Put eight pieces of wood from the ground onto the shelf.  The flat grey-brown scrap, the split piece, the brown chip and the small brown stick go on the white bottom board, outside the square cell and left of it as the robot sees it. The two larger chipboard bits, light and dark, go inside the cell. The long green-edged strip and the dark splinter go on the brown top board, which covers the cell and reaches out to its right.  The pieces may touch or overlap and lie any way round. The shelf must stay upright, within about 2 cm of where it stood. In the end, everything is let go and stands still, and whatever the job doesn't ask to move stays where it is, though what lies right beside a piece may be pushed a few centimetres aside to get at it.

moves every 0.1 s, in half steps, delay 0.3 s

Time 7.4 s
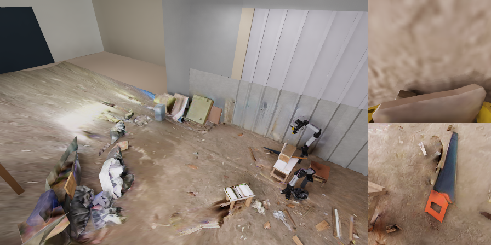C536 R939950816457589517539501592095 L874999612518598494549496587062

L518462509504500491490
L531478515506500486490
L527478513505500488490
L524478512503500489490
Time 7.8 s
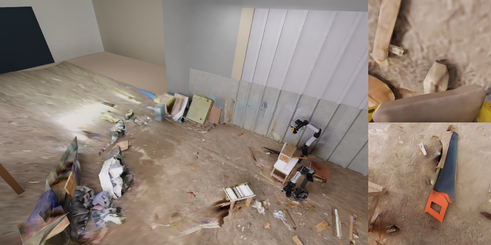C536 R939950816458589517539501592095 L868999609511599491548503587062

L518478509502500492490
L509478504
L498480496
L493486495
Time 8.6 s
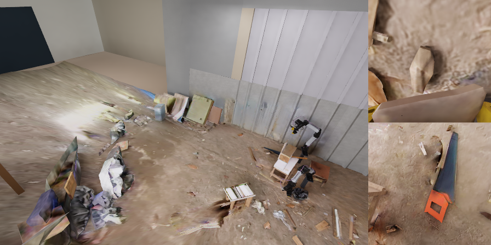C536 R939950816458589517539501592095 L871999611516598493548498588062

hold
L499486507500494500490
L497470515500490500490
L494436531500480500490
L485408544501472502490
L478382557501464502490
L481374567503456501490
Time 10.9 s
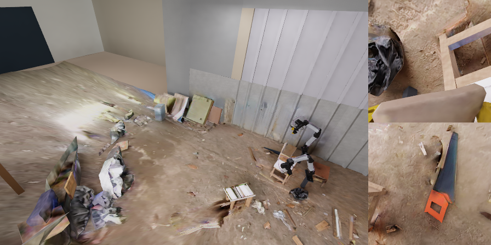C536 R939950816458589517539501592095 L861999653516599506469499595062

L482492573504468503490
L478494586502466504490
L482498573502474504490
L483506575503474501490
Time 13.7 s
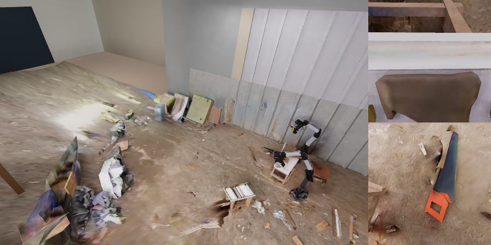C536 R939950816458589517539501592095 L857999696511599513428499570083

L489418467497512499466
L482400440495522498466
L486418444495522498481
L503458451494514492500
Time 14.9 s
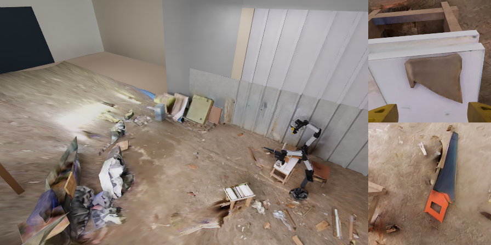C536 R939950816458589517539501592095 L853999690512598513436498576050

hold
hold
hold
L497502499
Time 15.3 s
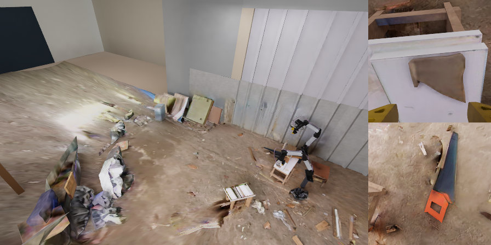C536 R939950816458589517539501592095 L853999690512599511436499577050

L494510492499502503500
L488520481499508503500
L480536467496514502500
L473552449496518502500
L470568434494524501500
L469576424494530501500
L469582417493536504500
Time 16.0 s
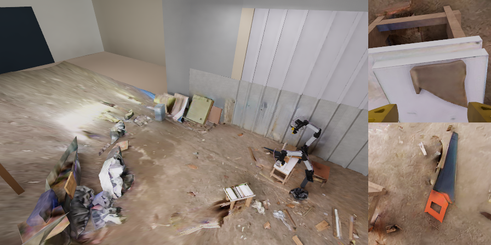C536 R939950816458589517539501592095 L851999688512599510439499579050

L469590408493542504500
L473596399492546502500
L474600391494548501500
L483604387493552499500
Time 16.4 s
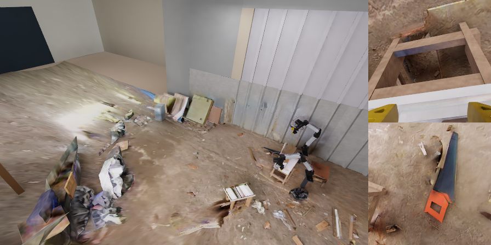C536 R939950816458589517539501592095 L847999676514599506449502586050

L494604381494554497500
L502606379494556494500
L511604379496556493500
L520604379496558493500
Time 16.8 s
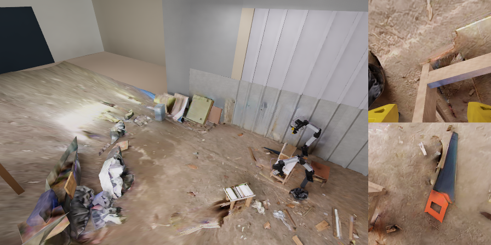C536 R939950816458589517539501592095 L845999658518598500468506594050

L530602382497558490500
L534598389499556489500
L540594395501556488500
L546588403502554487500
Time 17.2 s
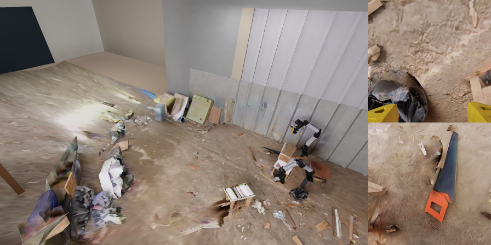C536 R939950816458589517539501592095 L849999639524597494491508599050

L553582411503550485500
L551574421504546486500
L551568430504542486500
L551560442505538488500
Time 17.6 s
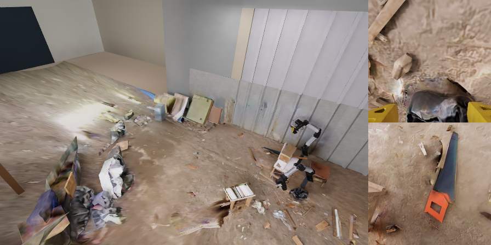C536 R939950816458589517539501592095 L856999623530595489515507599050

L546552451505534488500
L541542462506530490500
L531532472505524493500
L523522483504516495500
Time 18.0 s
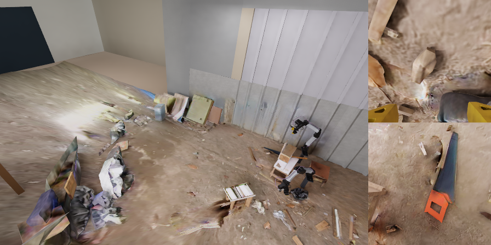C536 R939950816458589517539501592095 L865999612535593486533502594050

L514514493503510496500
L511510499502506499500
L510510502
L510508502
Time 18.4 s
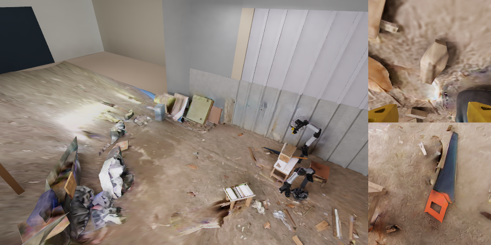C536 R939950816458589517539501592095 L868999607537592484543499590050

L510508502
L511508503
L510506502
L507504501
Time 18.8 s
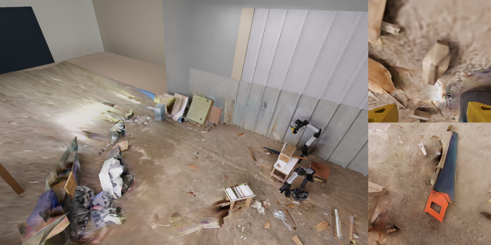C536 R939950816458589517539501592095 L868999607536592483545499589050

hold
hold
hold
hold
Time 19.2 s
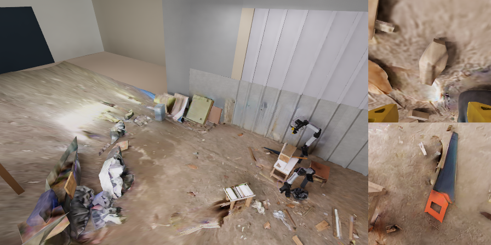C536 R939950816458589517539501592095 L870999607537592484545498589050

L501510497501502502500
L502518495501504506500
L511534490503508510500
L519544488504512512500
L517550484506514515500
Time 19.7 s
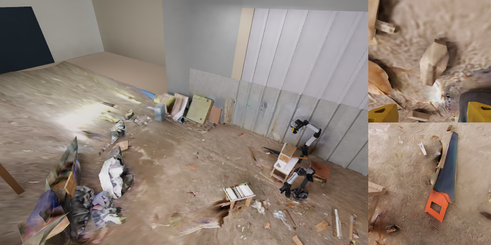C536 R939950816458589517539501592095 L870999607536592483545498589050

L511554483507516517500
L497552486505514518500
L488548490504514516500
L481540494503510514500
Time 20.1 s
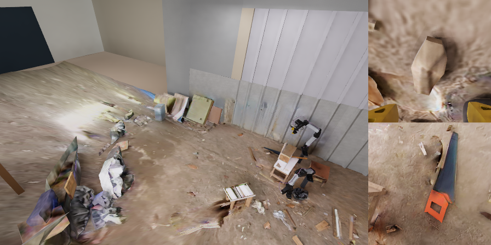C536 R939950816458589517539501592095 L876999605533593484549498587050

L481534499501506511500
L487526500504502507500
L489520501505500504500
L485510501
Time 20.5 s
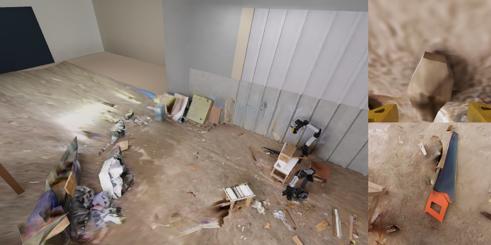C536 R939950816458589517539501592095 L878999604529594483554499584050

L485508501
L485508501501500506500
L485508501501500506500
L485508501501498506500
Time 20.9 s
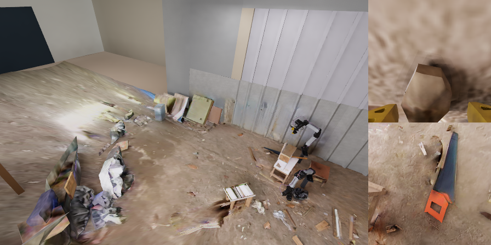C536 R939950816458589517539501592095 L878999604529594483555497583050

L484508499501498506500
L487508500501500506500
L487508500501500506500
L487508500501500506500
L489508501501498506500
L489508501501498506460
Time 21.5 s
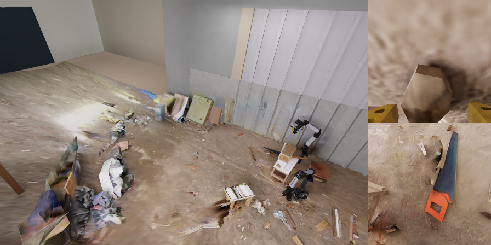C536 R939950816458589517539501592095 L878999604530594484555497583050

L489506501501498506460
L487506498499498507469
L487506498499498507470
L487506498499498507470
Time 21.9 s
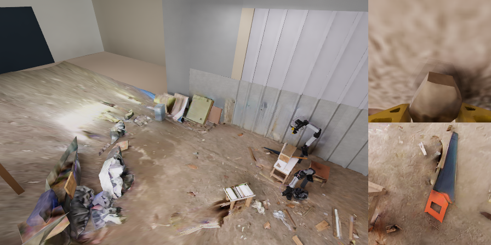C536 R939950816458589517539501592095 L878999605530594485555496583031

L487506498499498507470
L487490498499498507490
L487476498499498507490
L489446497498498505490
L489418497498498505490
L486380496
L484346491
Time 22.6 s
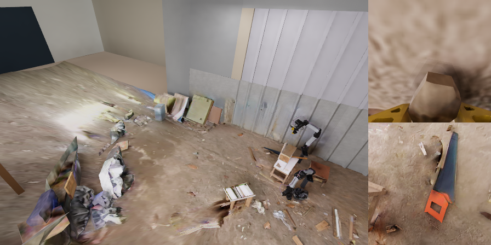C536 R939950816458589517539501592094 L878999605529594485555496583030

L487370489
L502412495
L520454503502500490490
L533472512503500485490
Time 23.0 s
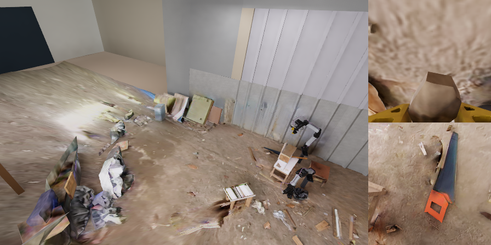C536 R939950816458589517539501592094 L875999604524596484555500583030

L530472509502500487490
L526472507501500488490
L521472505502500490490
L508472498
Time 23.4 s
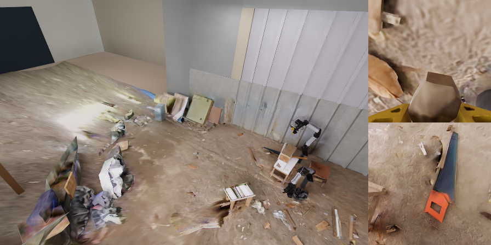C536 R939950816458589517539501592094 L874999604522596484555501583030

L499476494
L497486495
L501496497
hold
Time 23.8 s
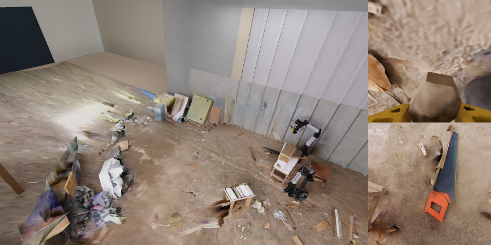C536 R939950816458589517539501592094 L876999605526595486555497583030

hold
hold
hold
hold
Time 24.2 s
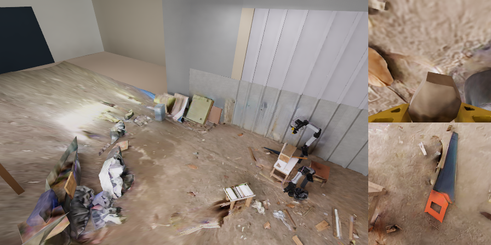C536 R939950816458589517539501592094 L876999605527595486555497583030

hold
L498486510498494501490
L498470522498488501490
L497436542500478500490
L495408564500470500490
L494384582503462501490
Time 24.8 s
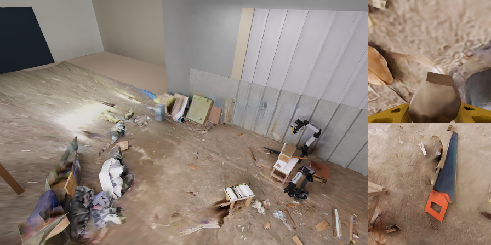C536 R939950816458589517539501592094 L877999605527595485554498584030

L499376596504454500490
L509376602507448496490
L519378605511446494490
L522378606510444493490
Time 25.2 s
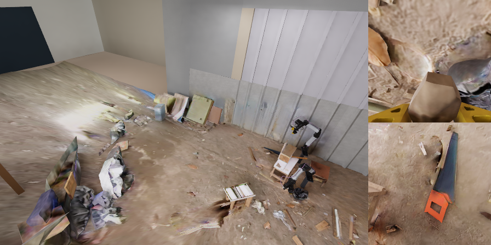C536 R939950816458589517539501592094 L873999612526595485543502590030

L517374604510444493490
L511370603508444494490
L507368603509444495490
L512370604508442494490
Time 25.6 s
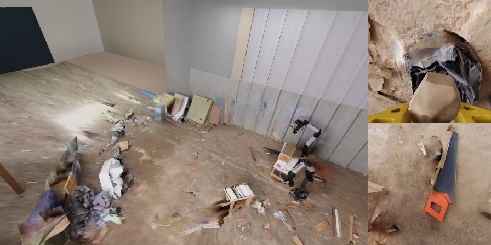C536 R939950816458589517539501592094 L873999625527596493521502598030

L515372605508442494490
L519400603509446491490
L522424601509452491490
L523446594508456489490
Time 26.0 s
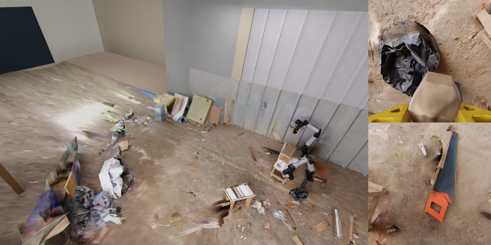C536 R939950816458589517539501592094 L871999637526596499500501600030

L521466595507460492490
L514476599506460494490
L513482602506462499490
L511488580506468499490
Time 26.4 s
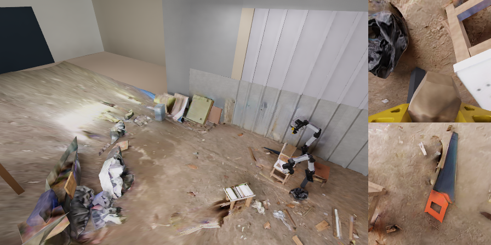C536 R939950816458589517539501592094 L872999653527596507476500597030

L513492579506468499490
L510498583504468500490
L509502595504466500490
L506502583504472500490
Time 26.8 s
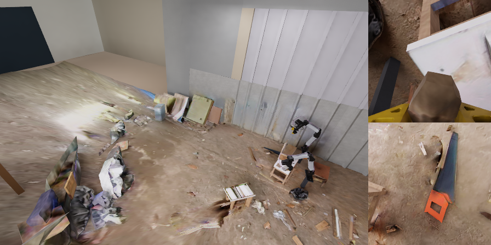C536 R939950816458589517539501592094 L873999666527596511464499593030

L506502583507470501490
L504502584505468502490
L505502595505464502490
L506500583505472502490
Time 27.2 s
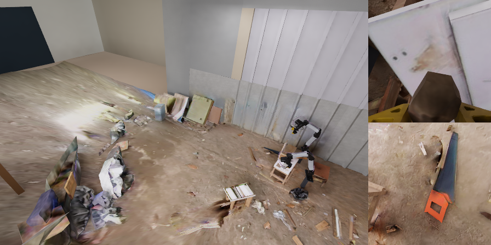C536 R939950816458589517539501592094 L875999679525596514452500588030

L506504583507470501490
L503508582507468501490
L502510576507470501490
L502524569506476499490
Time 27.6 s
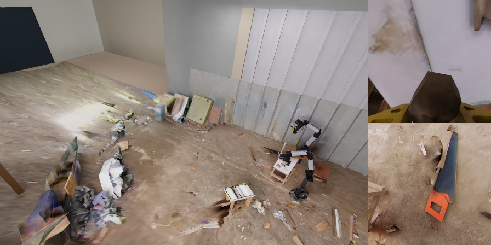C536 R939950816458589517539501592094 L876999691523596517441499581030

L503538557505480497490
L500554538504484498490
L500564525503490496490
L501564515503494496490
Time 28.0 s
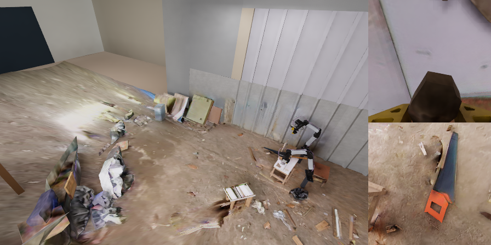C536 R939950816458589517539501592094 L877999701519596521432497573030

L498556513504498495490
L499538512
L499526512
L503520510503500496514
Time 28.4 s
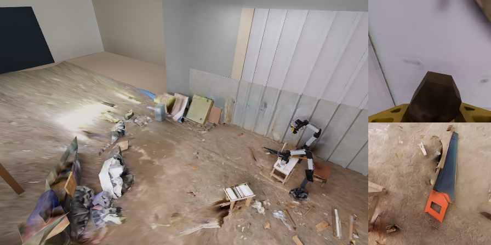C536 R939950816458589517539501592094 L877999704518596522428497569030

L506520508503500496513
L506520508502500495512
L507518505
L506512506
